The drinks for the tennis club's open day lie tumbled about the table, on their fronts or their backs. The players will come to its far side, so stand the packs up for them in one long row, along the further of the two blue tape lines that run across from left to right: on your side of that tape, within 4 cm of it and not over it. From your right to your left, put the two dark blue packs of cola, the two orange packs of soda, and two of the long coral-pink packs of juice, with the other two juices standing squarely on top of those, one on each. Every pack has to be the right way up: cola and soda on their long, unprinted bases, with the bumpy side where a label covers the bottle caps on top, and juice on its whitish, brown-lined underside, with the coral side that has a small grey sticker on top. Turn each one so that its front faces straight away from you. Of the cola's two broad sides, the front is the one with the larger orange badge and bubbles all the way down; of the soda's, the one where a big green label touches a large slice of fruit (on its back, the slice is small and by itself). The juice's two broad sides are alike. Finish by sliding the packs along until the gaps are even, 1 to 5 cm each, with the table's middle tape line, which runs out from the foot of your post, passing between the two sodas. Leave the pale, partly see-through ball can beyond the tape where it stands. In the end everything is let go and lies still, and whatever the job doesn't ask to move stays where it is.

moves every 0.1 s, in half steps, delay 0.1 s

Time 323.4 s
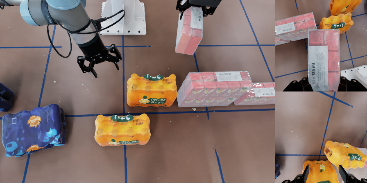C565 R479650340530593480593475525087 L559626389501600501401501517072

R379498373527652509500 L708450396499404502490
R382498377523652507500 L723472387499386502490
R385498378519652507500 L730484382499374502490
R387498379514654507500 L735490380499364502490
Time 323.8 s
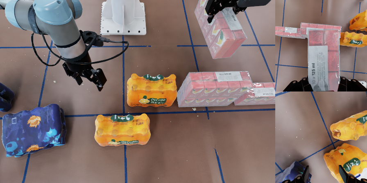C565 R465651324513597480591480463087 L580616378501600501401501484072

R388498382510654507500 L735494380499358502490
R388498382505654507500 L738494379499358502490
R388498382504654506500 L738496379499358502490
R386498381499654506500 L738496379499364502490
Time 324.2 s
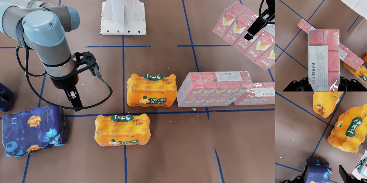C565 R450651308496598483544486411087 L612615361500600501430501428072

R385498380497654507500 L738496379500370500490
R382496377493654510500 L728510386500386500490
R381496374490654511500 L717524389500400500490
R374496366486652511500 L670564413497426501490
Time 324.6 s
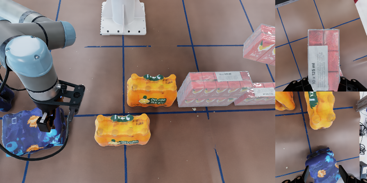C565 R436651294483598489482486403087 L640616347500600501478501403072

R369496362483652512500 L627600435497448501490
R369524362482646514500 L579644460497468501490
R372550365481642515500 L546678478499482502490
R401572397483616512500 L522672491500492500490
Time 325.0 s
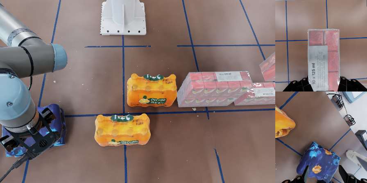C565 R421652278474596497429479433087 L657627338500600500503500400072

R429582426486592511500 L510654498
R456564457490560506500 L504608500
R475544477494536504500 L502568501
R486524487496518503500 L500536500
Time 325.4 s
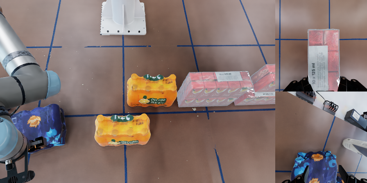C565 R412660269469595503410472466087 L659644337500600501506501400072

R493512492497508501500 L500516500
R498504495 L500506500
hold
hold
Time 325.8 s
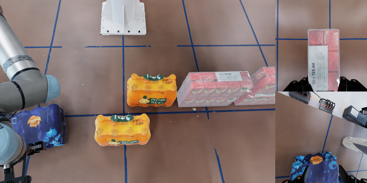C565 R410663267469595504408471473087 L659649337500600500506500400072

L500496500
L500496500
L500496500
L500496500
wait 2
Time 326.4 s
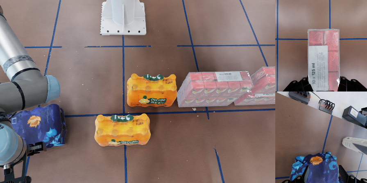C565 R411663267469595504408471474087 L659649337500600500505500400072

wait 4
L500510500
L500518500
L500532500
L502544501
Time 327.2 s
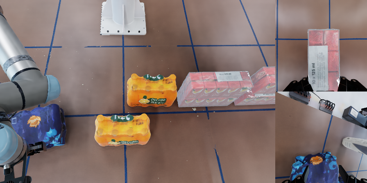C565 R411663267469595504408471473087 L659649337499600500506500400072

L501548503
L501548503
L501536503
L499526502
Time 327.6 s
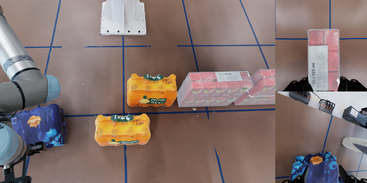C565 R411663267469595504408471473087 L659654337499600500506500400072

L499516502500500500516
L499508502500500500516
L501504503500500500516
L501502503500500500516
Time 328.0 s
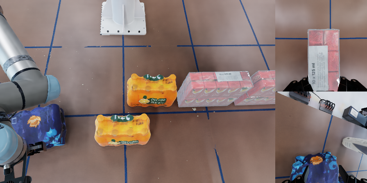C565 R411663267469595504408471473087 L659656337499600500506500400072

L501470503500500500508
L501438503
L502388501493494510500
L500348500484486519500
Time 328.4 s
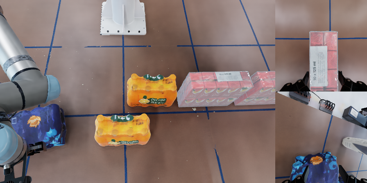C565 R411663267469595504408471474087 L659653337499600500506500400088

L498348499482484523500
L501360503482484523500
L501402503488488516500
L501438503492492512500
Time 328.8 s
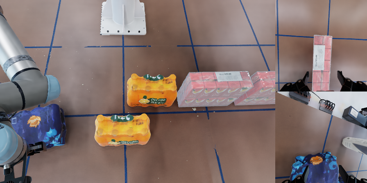C565 R411663267469595504408471474087 L659636336491599493511494401088

L501468503495496506500
L501486503
L501494503
hold
